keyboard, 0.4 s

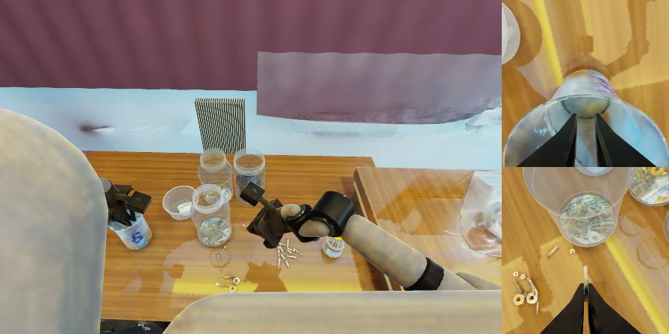R 0 560 329, -62 75 25, 49 12 87, 3. L -328 576 362, 20 98 -5, -23 0 -97, 15. Base. Camera 672, 0 71 70, 100 0 0

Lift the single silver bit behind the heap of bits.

R> a46 r40 s23 i6 q13 j9 x3
